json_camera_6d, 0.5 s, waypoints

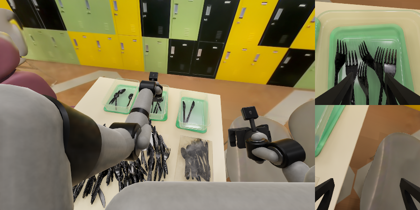R 342 108 627, 14 -7 99, 98 -16 -15, 89. L -20 -49 852, 9 6 99, 99 10 -9, 42. Base. Camera 638, 1 -70 -72
{"right": {"position": [0.342, 0.108, 0.627], "rotation": [-0.164, -0.985, -0.046, 0.976, -0.156, -0.149], "gripper": 0.089}, "left": {"position": [-0.020, -0.049, 0.852], "rotation": [0.107, -0.993, 0.052, 0.990, 0.102, -0.094], "gripper": 0.042}, "base": [0.000, 0.000, 0.000]}

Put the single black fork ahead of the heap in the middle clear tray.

{"right": {"position": [0.342, 0.108, 0.627], "rotation": [-0.164, -0.985, -0.047, 0.976, -0.155, -0.156], "gripper": 0.089}, "left": {"position": [-0.015, -0.068, 0.824], "rotation": [0.110, -0.992, 0.056, 0.990, 0.104, -0.095], "gripper": 0.044}, "base": [0.000, 0.000, 0.000]}
